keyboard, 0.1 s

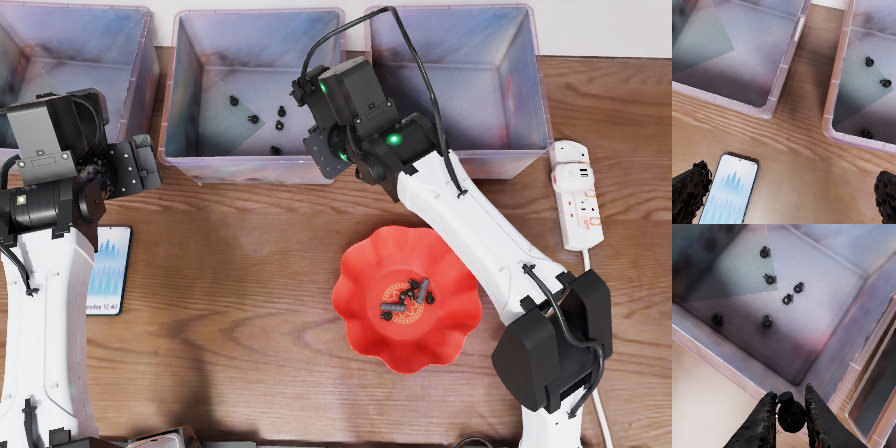R -11 710 405, -37 78 51, 79 -3 62, 14. L -295 664 338, -13 77 62, 98 0 21, 89. Camera 914, 1 94 35, 100 -1 0

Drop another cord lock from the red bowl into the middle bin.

R> a7 f2 w13 i1 e1 j1 x14
